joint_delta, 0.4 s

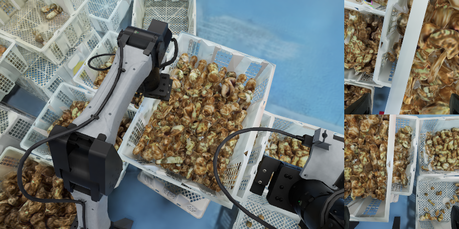R joints -12 77 98 -84 -5 -10, 272 -191 687, 47 0 -88, -1 -100 0, 98. L joints 0 122 116 -83 -2 -10, 415 155 515, 2 3 -100, 17 -98 -3, 73. Camera 160 3 1119, 34 11 -93, 33 -94 1

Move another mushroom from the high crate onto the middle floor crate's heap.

R500500500500500500501 L410490533489518353501
